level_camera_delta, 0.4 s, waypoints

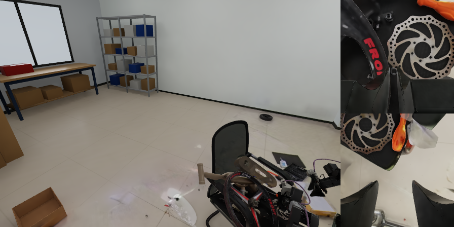R 959 972 796, -65 71 28, 40 1 91, 50. L 732 1033 748, 14 64 76, 98 1 -19, 10. Camera 1127, 0 43 90, 100 0 0

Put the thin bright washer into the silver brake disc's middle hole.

R500500500500500500501 L566529524502525498490
